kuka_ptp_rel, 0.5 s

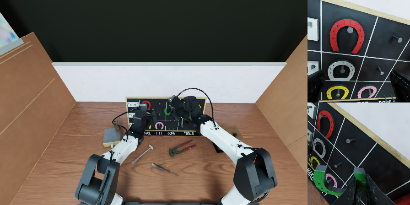R joints 24 98 79 -8 -9 -23, 473 -26 269, 75 47 -46, 63 -72 29, 12. L joints -18 91 54 15 -5 -19, 463 126 221, 92 -17 -37, -8 -96 26, 83. Camera -44 65 849, 69 3 -72, 2 -100 -2

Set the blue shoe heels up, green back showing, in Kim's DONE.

R: PTP_REL {A1 2.92, A2 6.03, A3 17.30, A4 -21.21, A5 21.43, A6 24.34}
R: GRIP(0.0)
L: PTP_REL {A1 0.78, A2 6.20, A3 6.11, A4 -0.79, A5 -3.31, A6 5.66}
L: GRIP(84.2)
